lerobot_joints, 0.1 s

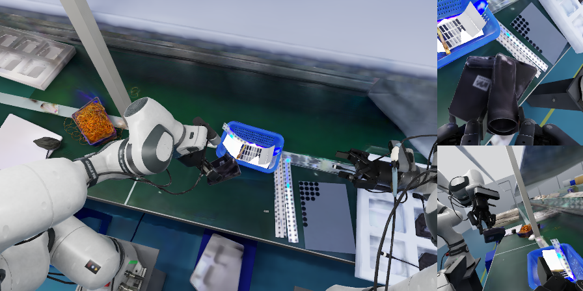R joints -12 17 -15 -132 68 73 -134, 430 -283 274, -1 100 0, 94 1 -34, 89. L joints -18 -31 -12 -160 -51 135 45, 311 83 253, 0 -53 -84, -64 -65 41, 40. Camera -25 -12 1076, 47 12 -88, 24 -97 0
{"right_j1.pos": -12.4, "right_j2.pos": 17.3, "right_j3.pos": -15.0, "right_j4.pos": -132.1, "right_j5.pos": 68.2, "right_j6.pos": 73.0, "right_j7.pos": -133.7, "right_grip.pos": 100, "left_j1.pos": -18.1, "left_j2.pos": -30.6, "left_j3.pos": -12.3, "left_j4.pos": -159.6, "left_j5.pos": -51.0, "left_j6.pos": 134.5, "left_j7.pos": 44.7, "left_grip.pos": 45}

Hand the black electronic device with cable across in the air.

{"right_j1.pos": -12.1, "right_j2.pos": 16.9, "right_j3.pos": -14.7, "right_j4.pos": -132.7, "right_j5.pos": 68.6, "right_j6.pos": 73.5, "right_j7.pos": -133.7, "right_grip.pos": 100, "left_j1.pos": -21.6, "left_j2.pos": -25.9, "left_j3.pos": -8.9, "left_j4.pos": -157.0, "left_j5.pos": -61.2, "left_j6.pos": 135.9, "left_j7.pos": 53.6, "left_grip.pos": 0}
